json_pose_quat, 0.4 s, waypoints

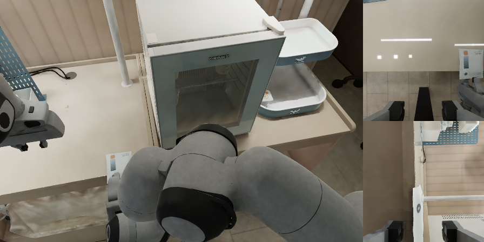R 420 146 9, 100 3 -1, 1 -3 100, 40. L 449 334 251, 0 0 -100, 0 -100 0, 39. Camera -3 0 833, 61 -13 -78, -20 -98 0
{"right": {"position": [0.420, 0.146, 0.009], "rotation": [0.482, 0.502, 0.504, 0.511], "gripper": 0.040}, "left": {"position": [0.449, 0.334, 0.251], "rotation": [0.002, -1.000, -0.002, 0.000], "gripper": 0.039}}

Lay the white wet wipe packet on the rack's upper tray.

{"right": {"position": [0.425, 0.145, 0.004], "rotation": [0.496, 0.497, 0.505, 0.502], "gripper": 0.041}, "left": {"gripper": 0.040}}
